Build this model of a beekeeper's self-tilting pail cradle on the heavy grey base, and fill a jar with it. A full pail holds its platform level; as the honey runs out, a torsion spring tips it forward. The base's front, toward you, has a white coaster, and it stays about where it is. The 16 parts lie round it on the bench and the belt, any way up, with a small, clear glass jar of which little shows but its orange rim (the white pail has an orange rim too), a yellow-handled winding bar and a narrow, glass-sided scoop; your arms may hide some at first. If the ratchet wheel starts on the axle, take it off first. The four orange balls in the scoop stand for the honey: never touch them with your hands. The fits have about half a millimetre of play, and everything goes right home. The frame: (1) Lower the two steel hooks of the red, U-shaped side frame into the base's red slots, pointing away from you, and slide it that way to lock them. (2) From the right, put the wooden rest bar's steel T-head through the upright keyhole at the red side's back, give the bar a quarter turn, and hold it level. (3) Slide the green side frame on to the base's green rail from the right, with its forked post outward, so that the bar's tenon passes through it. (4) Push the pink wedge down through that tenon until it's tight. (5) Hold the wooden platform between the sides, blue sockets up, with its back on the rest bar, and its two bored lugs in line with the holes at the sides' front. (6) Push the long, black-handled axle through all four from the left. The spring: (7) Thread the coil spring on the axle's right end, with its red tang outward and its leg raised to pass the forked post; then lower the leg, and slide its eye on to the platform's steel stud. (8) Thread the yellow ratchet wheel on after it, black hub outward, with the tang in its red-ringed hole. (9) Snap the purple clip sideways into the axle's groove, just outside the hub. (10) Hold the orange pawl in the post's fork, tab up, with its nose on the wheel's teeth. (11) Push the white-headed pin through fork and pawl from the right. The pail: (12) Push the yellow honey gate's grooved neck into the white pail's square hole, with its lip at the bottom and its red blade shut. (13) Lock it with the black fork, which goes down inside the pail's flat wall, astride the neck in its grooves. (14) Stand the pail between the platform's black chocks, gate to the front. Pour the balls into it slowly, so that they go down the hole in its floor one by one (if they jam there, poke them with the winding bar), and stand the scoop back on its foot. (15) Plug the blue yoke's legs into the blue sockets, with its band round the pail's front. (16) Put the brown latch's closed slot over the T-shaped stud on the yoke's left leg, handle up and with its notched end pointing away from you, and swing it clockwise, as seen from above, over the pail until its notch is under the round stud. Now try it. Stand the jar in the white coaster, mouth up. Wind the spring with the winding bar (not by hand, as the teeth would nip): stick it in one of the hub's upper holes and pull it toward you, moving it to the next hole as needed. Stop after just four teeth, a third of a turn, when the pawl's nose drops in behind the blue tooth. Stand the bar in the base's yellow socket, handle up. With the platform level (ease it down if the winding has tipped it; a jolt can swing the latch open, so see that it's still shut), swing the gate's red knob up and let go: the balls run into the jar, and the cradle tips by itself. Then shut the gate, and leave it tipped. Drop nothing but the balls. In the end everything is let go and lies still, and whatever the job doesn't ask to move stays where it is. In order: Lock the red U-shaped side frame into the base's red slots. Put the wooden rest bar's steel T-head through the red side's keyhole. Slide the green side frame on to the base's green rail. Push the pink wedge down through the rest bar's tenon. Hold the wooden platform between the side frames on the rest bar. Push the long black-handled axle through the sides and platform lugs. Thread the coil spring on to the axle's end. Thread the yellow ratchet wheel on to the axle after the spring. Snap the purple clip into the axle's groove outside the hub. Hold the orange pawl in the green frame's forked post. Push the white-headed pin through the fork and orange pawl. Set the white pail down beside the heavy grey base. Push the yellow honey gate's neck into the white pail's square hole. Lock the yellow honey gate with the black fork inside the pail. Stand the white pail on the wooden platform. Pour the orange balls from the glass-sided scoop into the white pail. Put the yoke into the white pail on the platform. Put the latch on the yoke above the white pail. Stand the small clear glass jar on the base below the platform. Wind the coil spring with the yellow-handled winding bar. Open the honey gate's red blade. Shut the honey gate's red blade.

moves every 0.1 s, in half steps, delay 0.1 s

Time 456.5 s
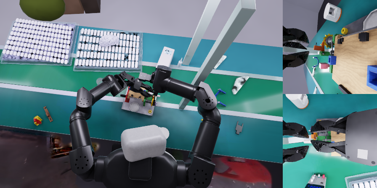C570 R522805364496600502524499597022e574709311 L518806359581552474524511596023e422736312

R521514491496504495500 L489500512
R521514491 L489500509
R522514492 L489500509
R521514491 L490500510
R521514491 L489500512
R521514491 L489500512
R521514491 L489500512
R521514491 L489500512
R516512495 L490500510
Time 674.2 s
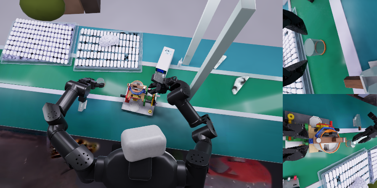C570 R509806370442579517525497597019e582762285 L413837396521585548408500539076e392737295

L503524507
L505528509
L509528514
L506522508
L501518504
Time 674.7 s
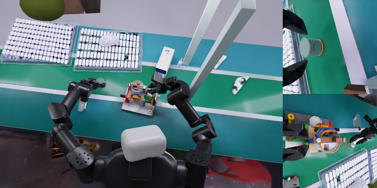C570 R509806370442579517525497597019e582762285 L414842399521585549408500539076e396740297

L501516504
L503512503498500501460
L503506500498500501460
L500502497498500501460
L499502498498500501460
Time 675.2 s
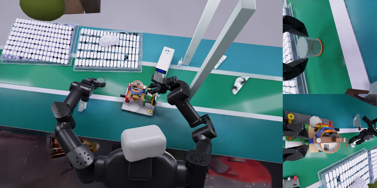C570 R509806370442579517525497597019e582762285 L414844400520585549408500539062e399741298

L499502498500500500460
L499502498500500500460
L499490498
L499478498
L500468503
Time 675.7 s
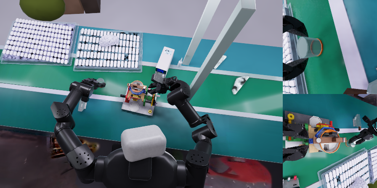C570 R509806370442579517525497597019e582762285 L414843399520585548408499539063e398740298

L501464504
L503466503
L500466503
L500466503
L500464503
